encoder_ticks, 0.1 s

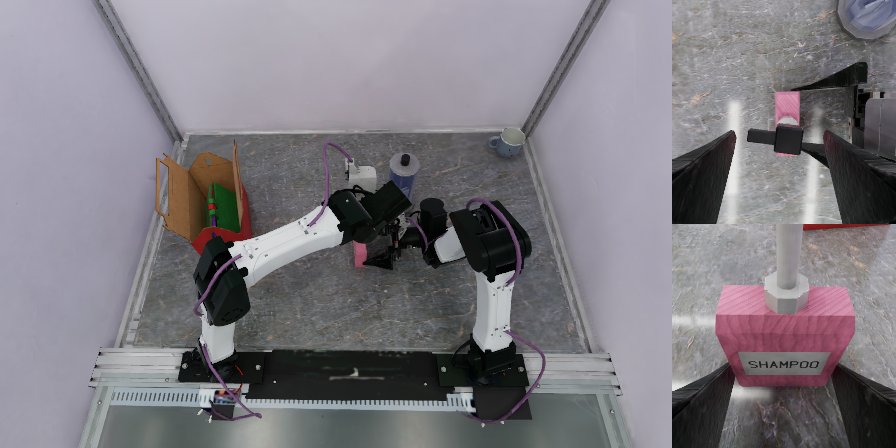R joints 16 121 41 57 -75 -21, 302 -43 42, -6 99 -9, 100 6 -2, 78. L joints -57 110 101 -57 -38 -52, 304 -19 175, 69 5 -72, 6 -100 -2, 71. Camera -153 -5 970, 50 4 -87, 2 -100 -4
2234,3422,2517,2697,1194,1811,78,1395,3298,3200,1405,1617,1458,71

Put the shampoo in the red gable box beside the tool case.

2234,3422,2517,2697,1194,1811,69,1399,3287,3179,1419,1618,1469,71
